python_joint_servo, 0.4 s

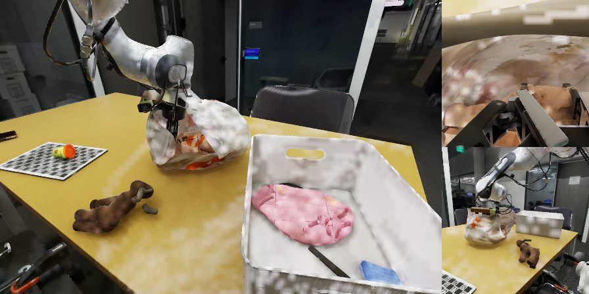R joints 6 35 12 -102 5 132 55, 606 214 52, -12 17 -98, 70 71 4, 37. Camera 178 -340 409, 70 54 -47, 60 -80 -2
arm.servo_j([0.096, 0.607, 0.204, -1.772, 0.092, 2.305, 0.967])
arm.gripper.move(0.037)

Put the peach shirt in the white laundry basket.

arm.servo_j([0.057, 0.608, 0.230, -1.704, 0.147, 2.207, 0.928])
arm.gripper.move(0.000)
